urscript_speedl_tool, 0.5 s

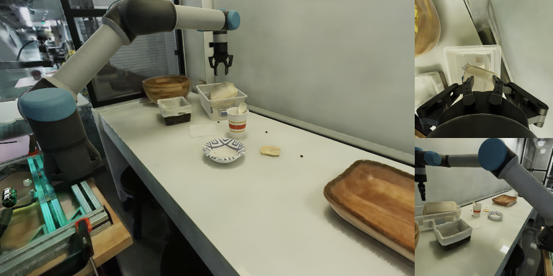R 67 222 1228, 1 100 -2, 97 0 23, 49. Camera 418, -2 46 89, 100 5 0

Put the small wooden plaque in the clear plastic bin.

speedl(in_tool([-0.314, 0.091, 0.013, -0.01, -0.14, 0.12]), a=5)
rq_move(108)
